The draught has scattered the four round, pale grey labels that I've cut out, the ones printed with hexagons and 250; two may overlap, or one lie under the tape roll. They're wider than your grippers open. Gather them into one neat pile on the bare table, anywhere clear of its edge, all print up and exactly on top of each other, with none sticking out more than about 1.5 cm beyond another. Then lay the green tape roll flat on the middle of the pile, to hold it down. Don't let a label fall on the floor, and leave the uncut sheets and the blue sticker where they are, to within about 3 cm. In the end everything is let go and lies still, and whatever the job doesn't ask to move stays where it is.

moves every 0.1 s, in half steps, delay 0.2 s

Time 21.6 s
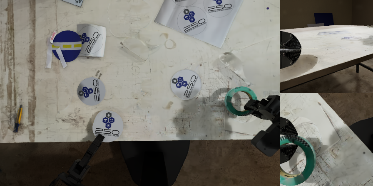C586 R591664240500600500423500564019e637561179 L456664215550532581482595474000e375581169

L605472574496516504500
L607474573494516504500
L609474573496516504500
L609472573498516504500
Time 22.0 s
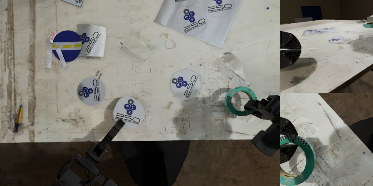C586 R591664240500600500423500564019e637561179 L477661229557540572474592470000e376588170

L611476571496516504500e551602509
L611478573496516504500e565608520
L607480575496514504500
L609482571496514504500
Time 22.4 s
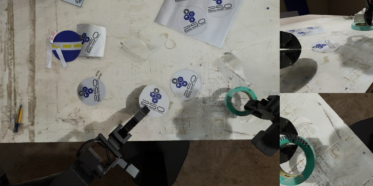C586 R591664240500600500423500564019e637561179 L501658242564547561466588469000e385606173

L600488564498514504500
L590494556498514504500
L567504540496510504500
L548508529498506502500
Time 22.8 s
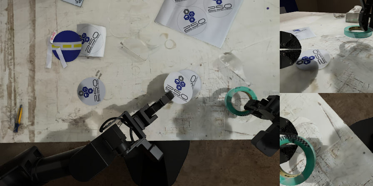C586 R591664240500600500423500564019e637561179 L522656255568551552459586469000e401624184

L523508513
L506504504
hold
L500504498
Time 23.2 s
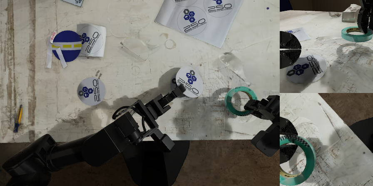C586 R591664240500600500423500564019e637561179 L530656260569553549457585470000e409629191

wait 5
L498514498
L498528498
L496528498
L496518500
L498510500500500500524
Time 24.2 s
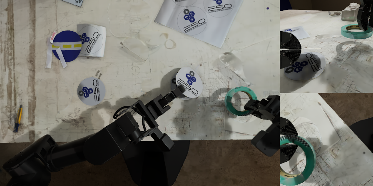C586 R591664240500600500423500564019e637561179 L530660259570553549457585470000e409629190

L498508500500500500524
L494518496500500500519
L490530495500500500507
L487540491
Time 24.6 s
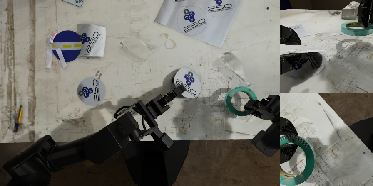C586 R591664240500600500423500564019e637561179 L530662259570552549457585470019e409629190

L487540491
L483530489
L479518487
L473506482
